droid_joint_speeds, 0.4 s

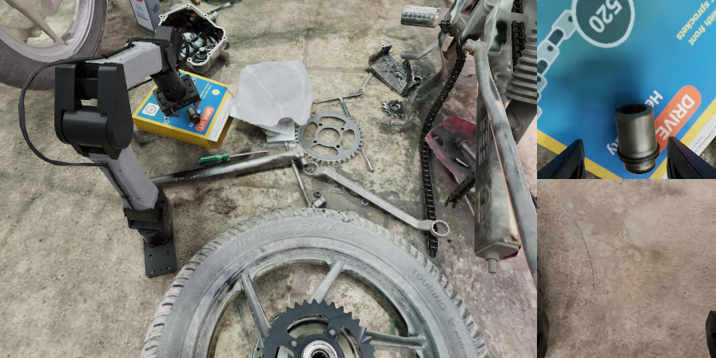R joints -14 76 99 -83 -6 -11, 273 -449 309, 49 -2 -87, -3 -100 1, 98. L joints 70 90 64 -47 2 -32, 120 714 94, 13 27 -96, 97 18 18, 53. Camera 184 6 779, 12 53 -84, 97 -24 -1

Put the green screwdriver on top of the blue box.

[0.00, 0.00, 0.00, 0.00, 0.00, 0.00, 0.00, 0.01, -0.16, -0.03, -0.16, 0.11, 0.70, 0.50]
